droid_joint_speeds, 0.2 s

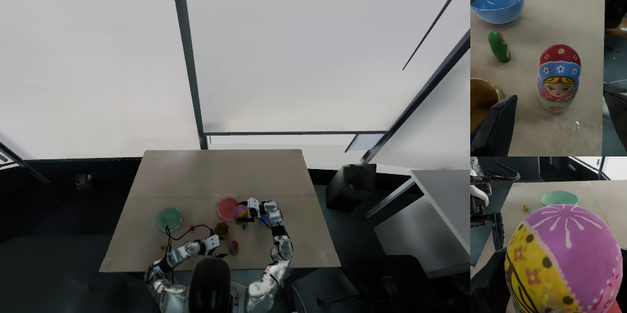R joints -69 -49 40 42 53 5 85, 345 -78 207, 0 97 -24, 100 -1 -2, 67. L joints -36 47 -21 -44 -55 65 -18, 216 -15 125, 22 -84 -50, -96 -27 2, 70. Camera -46 -45 1077, 65 -2 -76, -1 -100 2

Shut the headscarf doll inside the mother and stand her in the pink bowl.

[-0.06, 0.04, 0.01, 0.10, -0.03, -0.02, 0.04, 0.35, -0.08, -0.21, -0.26, 0.12, 0.16, -0.02, 0.12, 0.16]
